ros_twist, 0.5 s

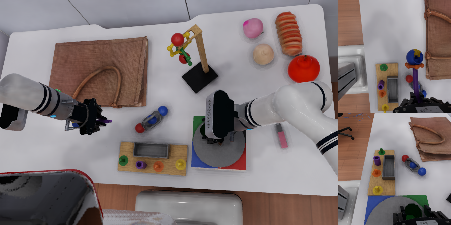R 281 -141 103, 1 57 -82, 100 -1 1, 44. L 279 127 207, -1 -16 -99, 100 -1 0, 9. Camera 134 -204 831, 25 23 -94, 5 -97 -22

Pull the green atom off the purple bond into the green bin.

right_twist: {linear: {x: -0.015, y: -0.011, z: 0.065}, angular: {x: -0.22, y: 0.11, z: -0.32}}
right_gripper: {position: 0.027}
left_twist: {linear: {x: -0.002, y: -0.001, z: 0.001}, angular: {x: 0.02, y: 0.21, z: 1.38}}
left_gripper: {position: 0.000}
